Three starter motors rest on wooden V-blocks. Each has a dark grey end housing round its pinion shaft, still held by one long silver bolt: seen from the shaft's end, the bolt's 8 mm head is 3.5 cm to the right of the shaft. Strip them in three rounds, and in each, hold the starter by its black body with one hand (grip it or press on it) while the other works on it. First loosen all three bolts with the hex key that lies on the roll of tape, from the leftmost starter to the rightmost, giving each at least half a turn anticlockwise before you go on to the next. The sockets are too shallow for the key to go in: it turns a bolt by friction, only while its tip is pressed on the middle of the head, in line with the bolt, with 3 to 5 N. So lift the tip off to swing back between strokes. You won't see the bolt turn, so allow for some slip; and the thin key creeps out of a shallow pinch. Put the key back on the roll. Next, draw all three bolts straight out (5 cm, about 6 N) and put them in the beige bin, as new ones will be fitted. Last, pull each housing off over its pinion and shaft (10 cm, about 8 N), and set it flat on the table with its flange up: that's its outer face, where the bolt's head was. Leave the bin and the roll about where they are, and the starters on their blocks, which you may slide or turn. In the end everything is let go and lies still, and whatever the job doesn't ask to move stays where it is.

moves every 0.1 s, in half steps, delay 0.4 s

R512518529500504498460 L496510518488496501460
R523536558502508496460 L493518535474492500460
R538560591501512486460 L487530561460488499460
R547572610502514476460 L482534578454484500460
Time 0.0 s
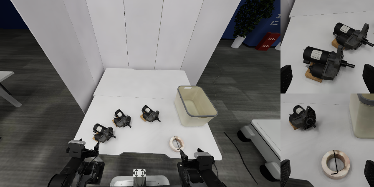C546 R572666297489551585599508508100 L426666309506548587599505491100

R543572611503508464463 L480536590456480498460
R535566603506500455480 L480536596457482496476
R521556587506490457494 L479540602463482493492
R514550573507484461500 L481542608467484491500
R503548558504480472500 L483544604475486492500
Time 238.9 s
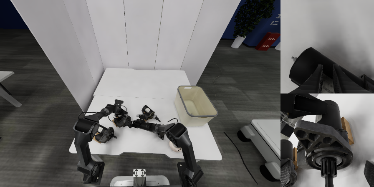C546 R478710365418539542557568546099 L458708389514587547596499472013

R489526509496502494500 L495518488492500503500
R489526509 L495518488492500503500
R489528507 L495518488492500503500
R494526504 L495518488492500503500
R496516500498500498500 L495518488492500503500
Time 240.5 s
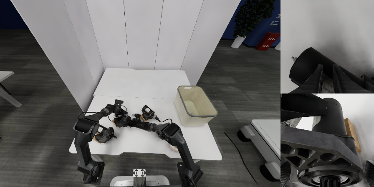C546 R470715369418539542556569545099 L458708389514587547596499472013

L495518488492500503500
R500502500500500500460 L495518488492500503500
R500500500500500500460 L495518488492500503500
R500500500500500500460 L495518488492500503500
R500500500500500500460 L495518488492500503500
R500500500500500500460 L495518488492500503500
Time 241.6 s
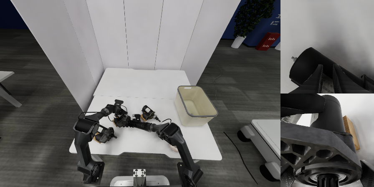C546 R470715369418540542556569545083 L458708389514587547596499472013

L495518488492500503500
L495518488492500503500
R511496489 L495518488492500503500
R520492476502498498490 L495518488492500503500
R526492470 L495518488492500503500
R529492465 L495518488492500503500
R535488461 L495518488492500503500
R537476459 L495518488494500502500
R549478458502502504490 L495516488494500502500
R557478465504506506490 L497516488494500502500
R553476465504506506490 L495516488492500503500
R543468468507504507490 L497516488494500502500
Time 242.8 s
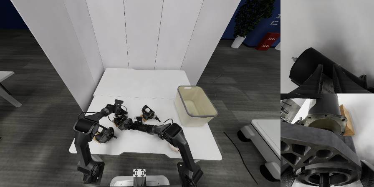C546 R477717361419543540558568545083 L458708389514587547596499473013

R532466479507504507490 L497516490494500502500
R525466482507502509490 L497514490494500502500
R521466488507502509490 L497516488494500502500
R519466490507502509490 L497516490494500502500
R515464493507502509490 L497516490494500502500
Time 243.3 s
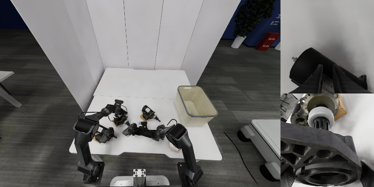C546 R486718351420545540560567544083 L458708389514587547596499473013

R512464495507502509490 L497516490494500502500
R508464501507504509490 L497514490494500502500
R497466506505502510490 L497514490494500502500
R489466509505500512490 L497516490494500502500
R481466508505500512490 L497514490494500502500
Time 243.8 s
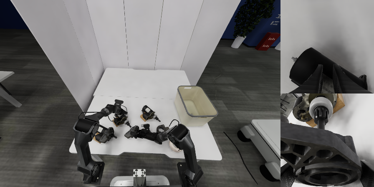C546 R490718346420545540560567544083 L458708389514587547596499473013

R481466508505500512490 L497514490494500502500
R485468509505500512490 L497516490494500502500
R489470509503500512490 L497516490494500502500
R491472509503502510490 L497516490494500502500
R491472509503502510490 L497514490494500502500
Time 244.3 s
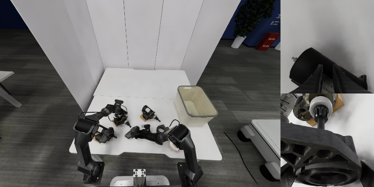C546 R490718346420544540560567545083 L458708389514587547596499473013

R491472509505500510490 L497516490494500502500
R493474507505500510490 L497516490494500502500
R495478506503500508490 L497514490494500502500
R496484504 L497514490494500502500
R498490502 L497516490494500502500
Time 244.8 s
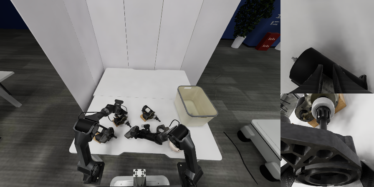C546 R489717346419543541559567545083 L458708389514587547596499473013

R500494500 L497516490494500502500
L497514490494500502500
L497514490494500502500
L497516490494500502500
L497516490494500502500
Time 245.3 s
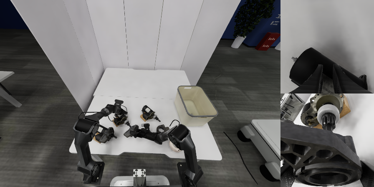C546 R488715347418540541556569545082 L458708389514587547596499473013

R509488493494508497490 L491486485494498502500
R517474489488516495490 L484458479492498503500
R534478479471530492490 L458438451490492503500
R548492472459544489490 L438420431492486501500
R561506465445554491490 L421410422502482500500
R571514460435560491490 L415408419508480499500
R573514458430564498490 L410416411510476499500
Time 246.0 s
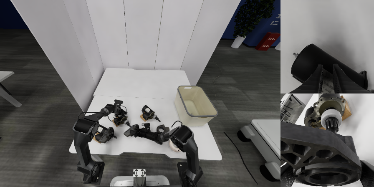C546 R490709346421542545559570539082 L454707384511591540596499474013

R571514456430564504490 L412424405510476499500
R563516457431564510490 L415430403512474499500
R557516457431562512490 L419436400514474499500
R547520458429560516490 L430446410516474501500
R540520456429558518490 L437456419516476503500
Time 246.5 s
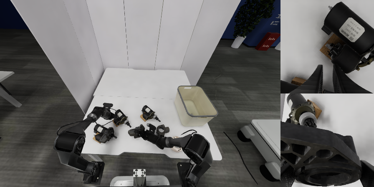C546 R502707339441562552565574485082 L436695364505593537599499489013

R533522461432558522490 L458484455516484503500
R529520463432558522490 L475508486514490503500
R525520468432558522490 L489504509514496503500
R523520466430558524490 L496486520516498503500
R519522466432556524490 L498476522516500503500
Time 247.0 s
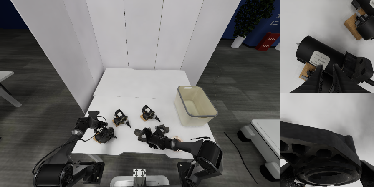C546 R511708332453577544537562431082 L421690343498592540600499507013

R517522466432554524490 L498474520514500501500
R511520467440548521490 L498474520514500501500
R507520469443542519490 L500474520514500501500
R502524472455530516490 L500476518512500501500
R500528472461522511490 L499480514510502501500
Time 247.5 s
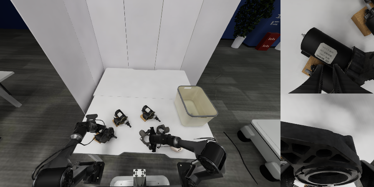C546 R516710328455584530493530405082 L420694342497591540600500509013

R498530474470510507490 L499486510506502501500
R498532472476504504490 L501492506
R498532472482498504490 L500496502
R498534472484496501490
R498534472486496501490
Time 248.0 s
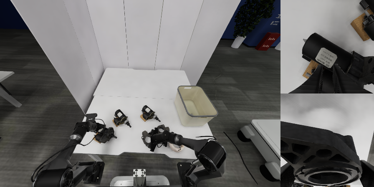C546 R518712328453585523467507406082 L420691344496589545600500509013

R498534474486496501490
R498532474486496501490
R498532476488496501490
R498530476488496501490
R498530478488496501490
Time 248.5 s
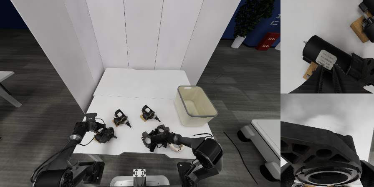C546 R517715327452585521466504406082 L420691344496589546600500509013

R496530476488496501490
R496530476488496501490
R496530476488496503490
R496528474488496503490
R494522474488496503490
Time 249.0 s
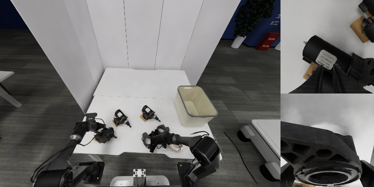C546 R518718327453585522466505406082 L420691344496589546600500509013

R494518476488496503490
R494516476488494503490
R494514474488494503490
R492514475488494503490
R492512477488496505490
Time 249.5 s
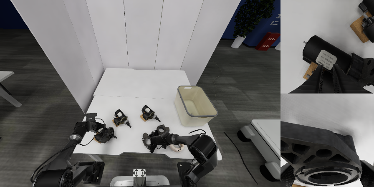C546 R518721327453586522466505406082 L420691344496589546600500509013

R492510477488496505490
R494510480490496503490
R499508486494496501490
R501508492
R503506494
R504506496
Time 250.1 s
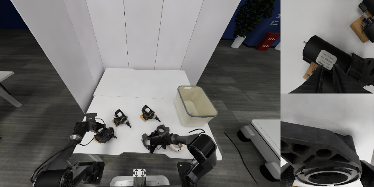C546 R517721325451586518467501406082 L420691344496589546600500509013

R504506496
R504506496
R504506496
R504504496
R502504496
R502504496
R504504498
R504504498
R504504498500500498518 L501526516500498498500
R502504498500500498518 L501550532
R502504498500500498516 L500566542
R497492508 L499572540
R495478512 L500560528
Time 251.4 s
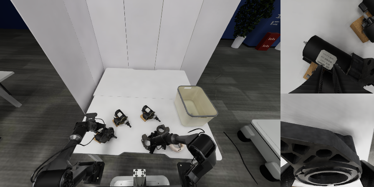C546 R517722325451585517467500406084 L420691345496589546600500509013

R495468512 L501550516
R493458513 L502544506
R491452513502504506500 L502542502
R485448509504500506500 L502542500
R481444508504496506500 L502542498
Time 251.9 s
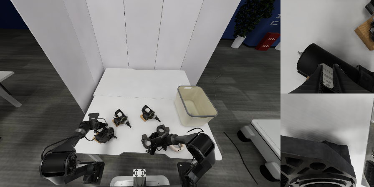C546 R519723323453587514469499405099 L419703352496589546600500509013

R470438507512488503500 L500530496
R460434507518480502500 L500520496498500500500
R442432505530468499500 L501520488
R428434506540458499500 L501520486494500501500
R426446508548452496500 L501520486494498499500
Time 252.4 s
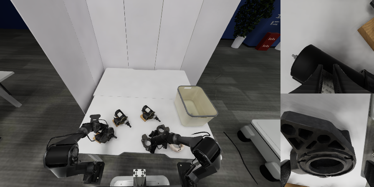C546 R518716324453587516470501405099 L419708353496588547600500509013

R431456514552452494500 L501520486494498499500
R438468521555452491500 L501518486494498499500
R440478523555450489500 L501518486492500499500
R440486521553450489500 L501518484492500499500
R440486521553450491500 L501516486492500499500
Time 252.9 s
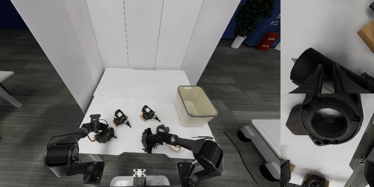C546 R505707324450584521502525403099 L419708354496587549600500508013

R439486519555448491500 L503516486492500499500
R439486519556448493500 L503516484492498499500
R435486518556446493500 L503516484492498499500
R435484516556446495500 L503516486492498499500
R433482512556444497500 L501516484492498499500
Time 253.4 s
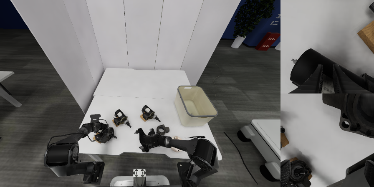C546 R495706326449580531539554425099 L419708354496587549600500508013

R433480510556444497500 L501516484492500499500
R431476510554442499500 L501516484492500499500
R430474508554442501500 L503516486492500499500
R428474506553442506500 L503516486494500499500
R426474506551442508500 L503516486494498499500
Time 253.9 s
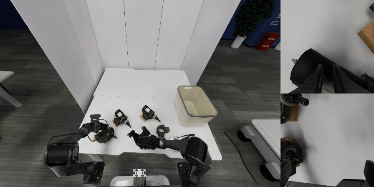C546 R485708328441573536565569467099 L419708354496587549600500508013

R424476506549440512500 L503516486492500499500
R424476506550440516500 L503516484492500499500
R426478508546440522500 L501516484492500499500
R426478508542440527500 L501516486492500499500
R430482508535444531500 L503516484492500499500
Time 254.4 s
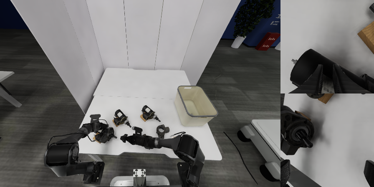C546 R473708328428562531569570520099 L419708354496587549600500508013

R436484505529450532500 L503516484492498499500
R441494513518466527500 L503516486492498499500
R444502521512478519500 L503516484492498499500
R460496519507490513500 L501514484492498499500
R477486512505496510500 L501514484492500499500
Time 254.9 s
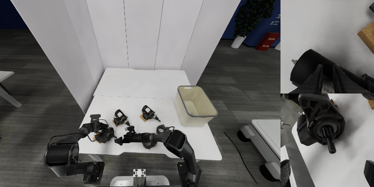C546 R460710329412545512543568560099 L419708354496587549600500508013

R489478507503498510500 L501516484492500499500
R491474507503498510500 L503514486492500499500
R491474507503500508500 L503514486494500499500
R491476507503500508500 L503514486494500499500
R493480507502500506500 L503514486492500499500
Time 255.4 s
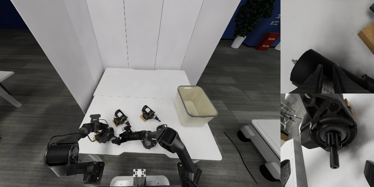C546 R454713331409541505534567566099 L419708354496587549600500508013

R494482504 L503516484492498499500
R498488504 L503516484492498499500
R500492502 L501514486492498499500
R500494502 L501514484492500499500
R500494500 L501514484492500499500
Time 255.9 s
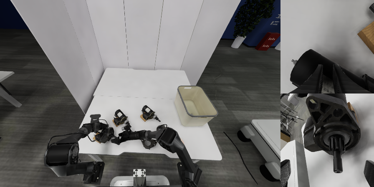C546 R453711332408538505531567567099 L419708354496587550600500508013

R500494500 L501514486492500499500
R500496500 L503514486492500499500
L503514486494500499500
L503514486494498499500
L503514486492498499500
R479518508498502496500 L503516484492500499500
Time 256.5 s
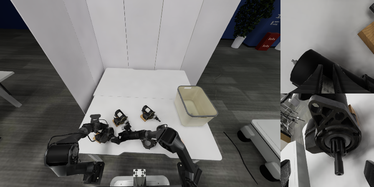C546 R453710332407538505531567567099 L419708354496587550600500508013

R459532514497502490500 L501516484492500499500
R463534513495504490500 L501514486492500499500
R469540509495502488500 L503514484492500499500
R469538509495500490500 L503514484492498497500
R465534511497500492500 L503514486494498499500
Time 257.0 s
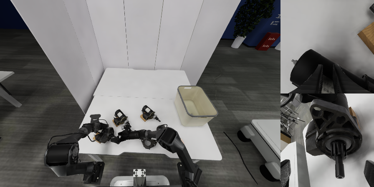C546 R450710335407537507531567567099 L419708355496587550600500508013

R467530511497500492500 L503514486492498499500
R478528504498500494500 L501514486492500499500
R482526502498500494500 L501514484492500499500
R482524500498500494500 L501514486492500499500
R482524502498500494500 L503514486492500499500
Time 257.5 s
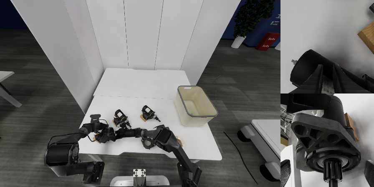C546 R443713338408539508534567566099 L419708355496587550600500508013

R484524499498500494500 L503514486492498499500
R492520503498500496500 L503514486492498499500
R501514506498498498500 L501514486492498499500
R502514504 L501514486492500499500
R502514500 L501514484492500499500
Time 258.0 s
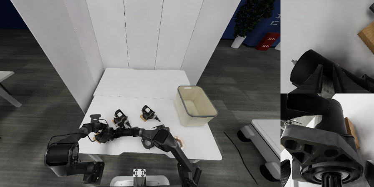C546 R440713340408539508534568565099 L419708355496587550600500508013

R502516500 L501514486492500499500
R502516500 L503514486492500499500
R502516498 L503514486492498499500
R500516498 L503514486494498497500
R500514498 L501514484492498499500
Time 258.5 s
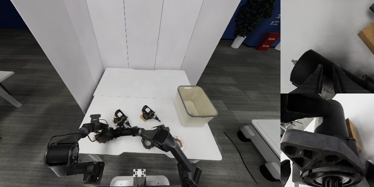C546 R439713340408538507533568565099 L419708355495587550600501508013

R500510500 L501514484492500499500
R500504500 L503514484492500499500
L503514486492500499500
L503514486492500499500
L503514484492500499500
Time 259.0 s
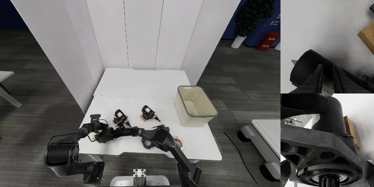C546 R439715340408539506534568565099 L419708355496587550600500508013

R500500500500502500460 L501514484492500499500
R500500500500502500460 L501514484492500499500
R500500500500500500460 L503514486492500499500
R500500500500500500460 L503514484492500499500
R500500500500500500460 L503514486492500499500
R500500500500500500460 L503514486492500499500
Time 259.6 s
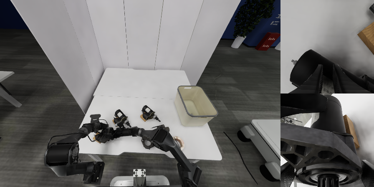C546 R439715340408540506534568565082 L419708355496587550600500508013

L503514484492500499500
L501514484492500499500
L501514484492500499500
L503514486492500499500
L503514486492498499500
L503514484492498499500
R512494495 L501514484492498497500
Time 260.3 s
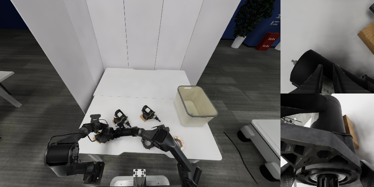C546 R439715340408540506534568565082 L419708355496587550600500508013

R523490488500502500490 L501514484492498499500
R531490485 L503514484492500499500
R537488483 L503514484492500499500
R540484481 L501514484492500499500
R542474476502500506490 L501514486492500499500
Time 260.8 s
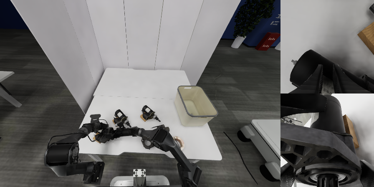C546 R440715340408539507534568565082 L419708355496587550600500508013

R552474474503500508490 L503514486492500499500
R556474471503500508490 L503514484492500499500
R556474471503500508490 L503514484492500499500
R548466474503500510490 L503514484492500499500
R537466481503500510490 L503514486492500499500
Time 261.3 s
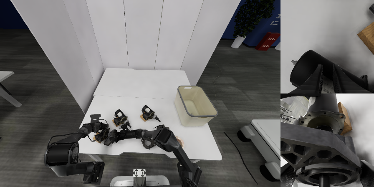C546 R450717335410543507537567564082 L419708355496587550600500508013

R527464486503500512490 L503514484492500499500
R521464488503500512490 L501514486492500499500
R517464491503500512490 L501514484492500499500
R511462493503500512490 L503514484492500499500
R510462495505500512490 L503514484492500499500
